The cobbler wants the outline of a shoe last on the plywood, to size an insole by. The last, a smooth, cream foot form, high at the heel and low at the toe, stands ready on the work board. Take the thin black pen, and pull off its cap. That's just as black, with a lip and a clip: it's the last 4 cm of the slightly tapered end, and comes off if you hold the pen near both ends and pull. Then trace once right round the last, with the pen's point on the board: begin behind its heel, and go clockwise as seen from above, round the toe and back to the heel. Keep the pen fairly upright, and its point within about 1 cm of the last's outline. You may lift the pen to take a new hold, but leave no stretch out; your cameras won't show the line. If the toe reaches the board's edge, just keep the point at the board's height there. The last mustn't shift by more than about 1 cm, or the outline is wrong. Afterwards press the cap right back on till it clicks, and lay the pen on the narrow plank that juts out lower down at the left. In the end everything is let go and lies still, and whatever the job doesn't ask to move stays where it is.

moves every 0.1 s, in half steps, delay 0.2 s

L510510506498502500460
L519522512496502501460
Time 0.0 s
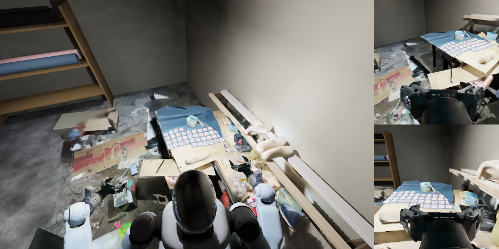C548 R576746397470528591595502531104e594753242 L382743356524558578595501470104e397716215

L538544530494504501460e468462514
L552560545492506502460e451450526
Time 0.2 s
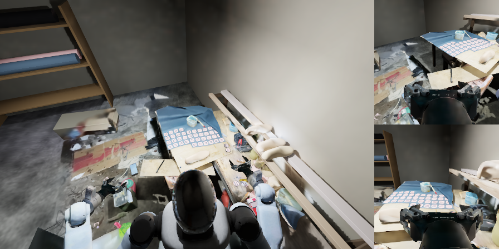C548 R576746397470528591595502531104e594753242 L382744357524559577595501469085e396715215

L571588555484508502471
L578600568482508502483
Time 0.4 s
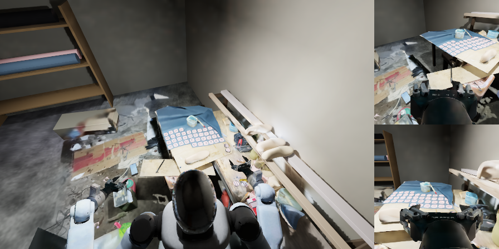C548 R576746397470528591595502531104e594753242 L386749361524560576595502469057e393712217

L583602573482510504495e405464603
L577602572483508506500e404450624
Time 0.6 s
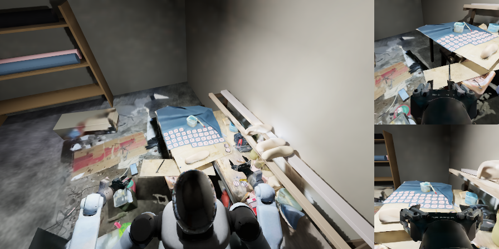C548 R576746397470528591595502531104e594753242 L392758367524565572595501467037e385709223

L569610566479508507500
L563610565479508507500
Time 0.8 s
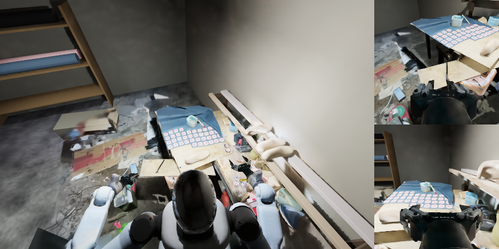C548 R576746397470528591595502531104e594753242 L400768376525569568594501465034e376706235

L558604568478508509500
L553608566476508512500
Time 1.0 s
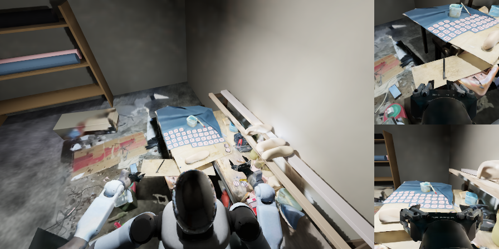C548 R576746397470528591595502531104e594753242 L407779383525574563593501463034e367701251

L538596557480506511500
L524590541481504509500
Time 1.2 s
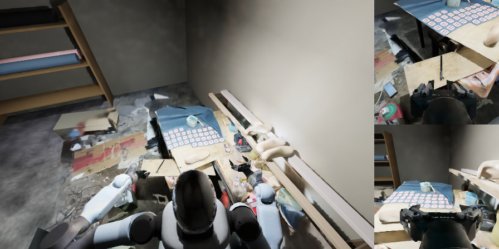C548 R576746397470528591595502531104e594753242 L414789390524579556592500460034e361694271

L510566526491500504500
L502544516
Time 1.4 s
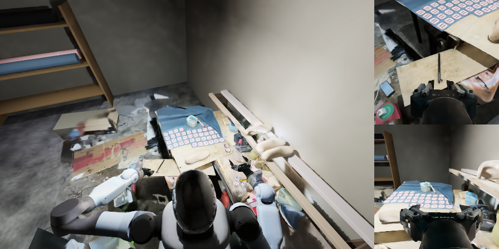C548 R576746397470528591595502531104e594753242 L418797396523583550591500458034e361688291

L499524502
L498510500
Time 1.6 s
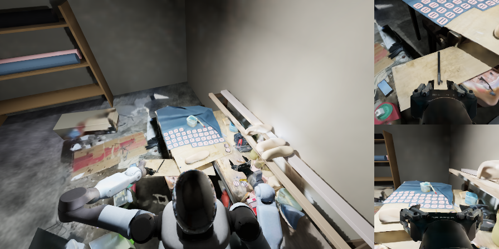C548 R576746397470528591595502531104e594753242 L420803399522584549591500458034e362686301

L498504500
hold
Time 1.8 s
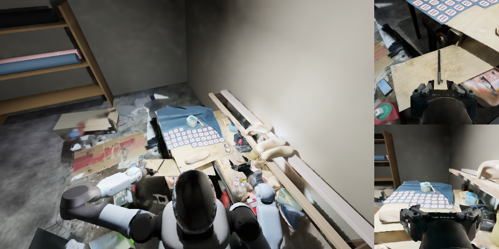C548 R576746397470528591595502531104e594753242 L420805399522585549591500458034e363686302

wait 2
L499512504
L501522506
L503544514498500500500
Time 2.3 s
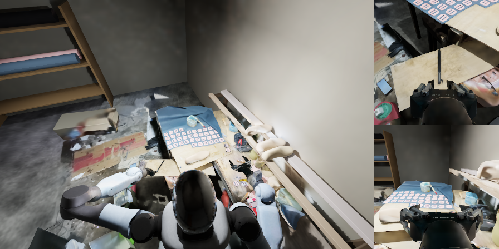C548 R576746397470528591595502531104e594753242 L420805399522585549591500459034e363686303

L507562521
L505558519
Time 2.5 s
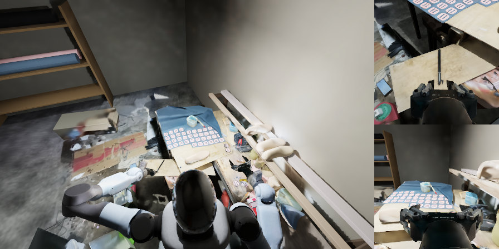C548 R576746397470528591595502531104e594753242 L420808401522585549591500459034e364687307

L501546512
L500528508
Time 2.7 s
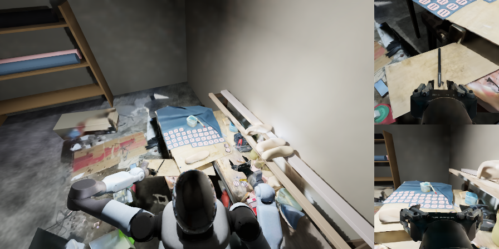C548 R576746397470528591595502531104e594753242 L421814403522585548591500458034e366688313

L501518506
L501508504500500500466
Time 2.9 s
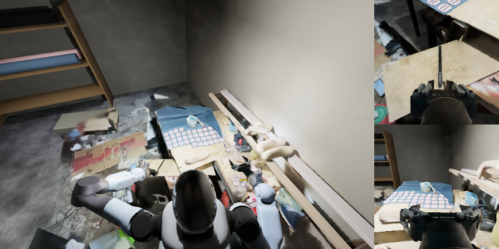C548 R576746397470528591595502531104e594753242 L421818404522585548591500458034e367689316

L500502502500500500466
L498502500500500500478
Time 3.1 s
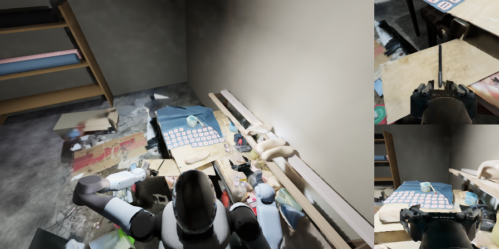C548 R576746397470528591595502531104e594753242 L422819405522585548591500458029e368690318

L500502500500500500491
L500500498500500500491
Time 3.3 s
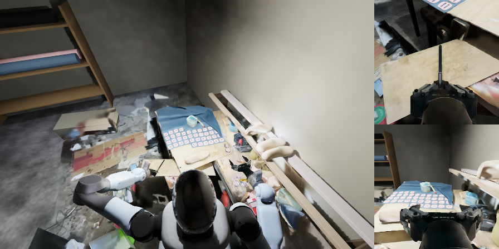C548 R576746397470528591595502531104e594753242 L422819405522585548591500459010e368690318

L500500498500500500491
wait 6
R488504501502498500460 L500486502
R476506502503494497460 L500474502
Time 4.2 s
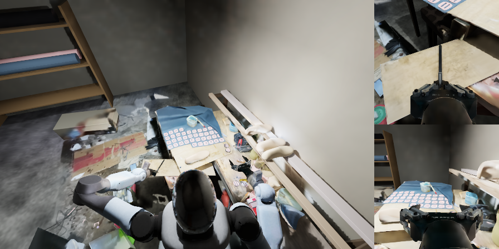C548 R576746397470528591595502531104e594753242 L421820405522585548591500459010e368690318

R452508505509490494460e525476494 L508446506
R434508510514486490460e532474496 L516426508504502499491
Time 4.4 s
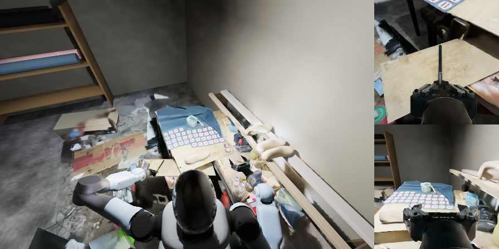C548 R575746397469527591595501532085e594753242 L421818404522585548591500459010e367689317

R410514509519480485470 L530418513515518503491
R398510514524478482482 L538424512522532507491
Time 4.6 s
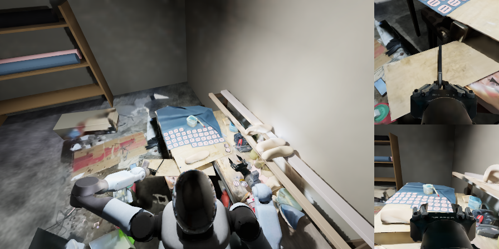C548 R570746398467523591594496535057e596751242 L422813404522585547591500459010e366688314

R391508518526476479494 L549430507525538508491
R392506520527476475500 L556428511529544510491
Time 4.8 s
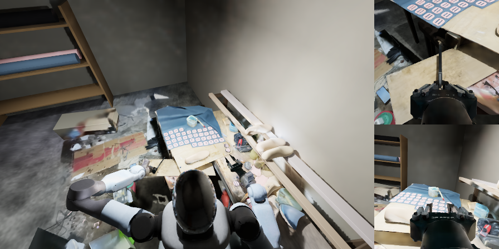C548 R560747400461518590590487541037e599750243 L425805405524583551587505451010e365686310

R394506519526478473500 L569428512529544510491
R393506517526478471500 L571432514527542510491
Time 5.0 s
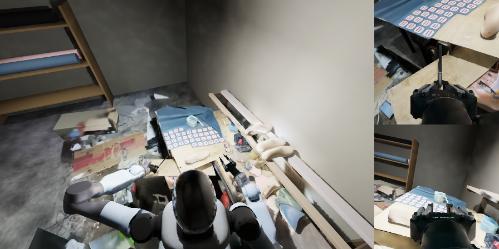C548 R549748402455513588585475547034e601751247 L430798406529578555578514439010e364685307

R393504517523476468500 L582432515527542510491
R396504519520476464500 L584432517527540510491
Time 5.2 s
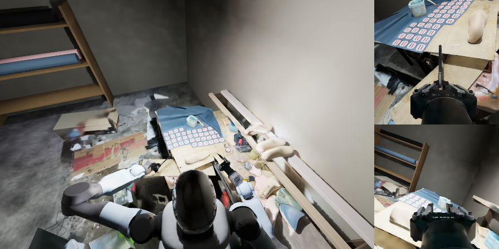C548 R538748404450510586577461550034e604753253 L436792408535574558567524429010e364684306

R402502521515474461500 L592432515527540508491
R404504521511474458500 L595432518525540508491
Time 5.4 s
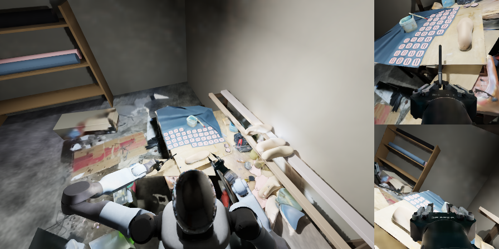C548 R527749405444510582567447552034e607754261 L444785409540570559554534423010e364682307

R415502522504474456500 L597436518523538509491
R419504521497470453500 L599436519525536508491
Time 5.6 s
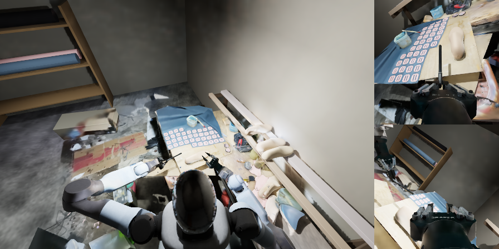C548 R517750407438515577553436555034e610755272 L453779410547566559542543420010e365680310

R436504524489468453500 L588446516520530507491
R448508525481468453500 L576454515516524506491
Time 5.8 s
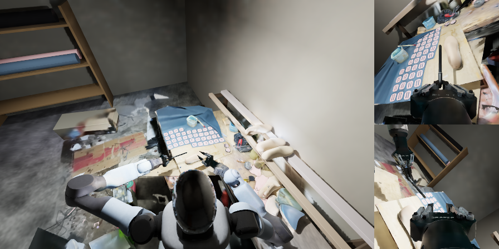C548 R508752409434526570536429561034e612755287 L463773412552562558529551419010e368678315

R468506522481472461500 L550468511511516504491e514494525
R481504517482474469500 L531478509509510502491e508500515
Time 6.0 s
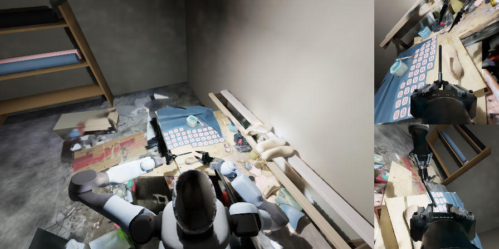C548 R502754410431543559515429569034e613752304 L471768414557560557520557420010e370676319

R489508507485480479500 L512492505
R495504505488488486500 L505496503
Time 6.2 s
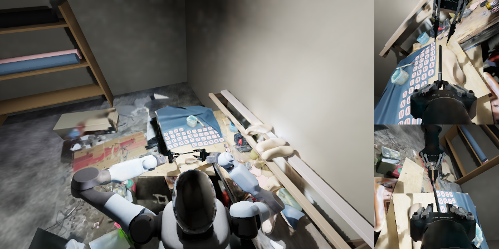C548 R499755411432556548498433575034e612748318 L476765414559559556515560421010e371676321

R498504500494494493500 L501498504
L501498504
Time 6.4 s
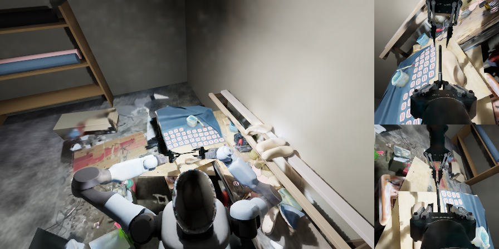C548 R498756412434563541489438577034e611745326 L477764414559558556514561422010e371676322

L501498504
hold
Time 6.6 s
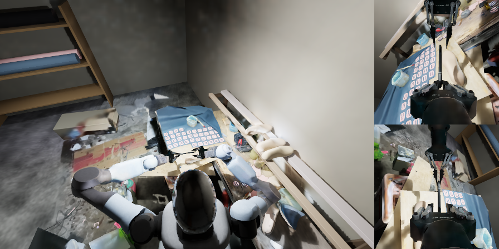C548 R498756412434564539487439578034e610744328 L477764414559558556514561422010e371676322

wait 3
R495506503
R489510505
R477520514500498502500
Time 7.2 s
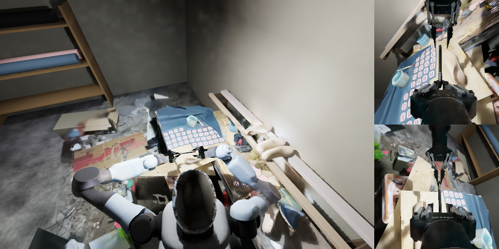C548 R498756412434565539486439578034e610744328 L477764415559558556514561422010e372676322

R468528522
R472530521
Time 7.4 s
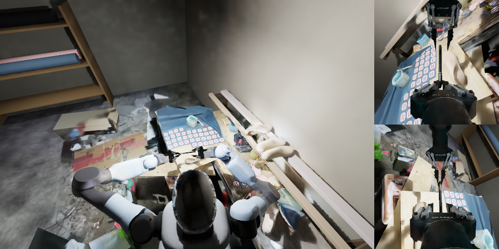C548 R496757412434564538486439578034e609744329 L477764415559558556514561422010e372676322

R479522517
R489512513
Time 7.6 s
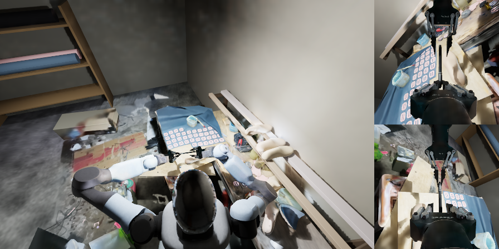C548 R493760414433564538486439578034e606746330 L477764415559558556514561422010e372676322

R496506507
R499500504500500500466
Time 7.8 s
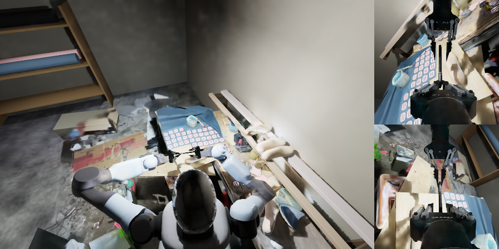C548 R491762416433564538486439578034e604747331 L477764415559558556514561422010e372676322

R499498502500500500466
R498498500502500501478
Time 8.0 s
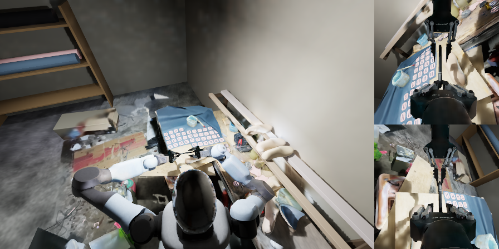C548 R491763416433564538486439578028e604747331 L477764415559558556514561422010e372676322

R498500500502500501491
R500500498500500500491
